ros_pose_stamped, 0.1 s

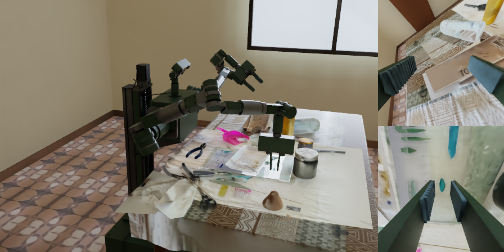R 635 -185 23, 0 0 -100, 100 4 0, 24. L 418 471 228, 77 -1 -63, -33 -86 -38, 86. Base. Head 0 40. Camera 816 -1811 799, -32 88 -34, 94 34 0
right_pose: {position: {x: 0.6346, y: -0.1848, z: 0.0230}, orientation: {x: -0.692, y: -0.722, z: 0.000, w: 0.001}}
right_gripper: {position: 0.0244}
left_pose: {position: {x: 0.4177, y: 0.4708, z: 0.2282}, orientation: {x: -0.872, y: 0.238, z: -0.415, w: 0.106}}
left_gripper: {position: 0.0857}
base: {forward: 0.0000, left: 0.0000, turn_left: 0.000}
head: {pan: -0.001, tilt: 0.699}

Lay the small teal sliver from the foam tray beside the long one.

right_pose: {position: {x: 0.6329, y: -0.1855, z: 0.0418}, orientation: {x: -0.692, y: -0.722, z: 0.000, w: 0.001}}
right_gripper: {position: 0.0241}
left_pose: {position: {x: 0.4174, y: 0.4710, z: 0.2284}, orientation: {x: -0.872, y: 0.238, z: -0.415, w: 0.106}}
base: {forward: -0.0001, left: 0.0000, turn_left: 0.000}
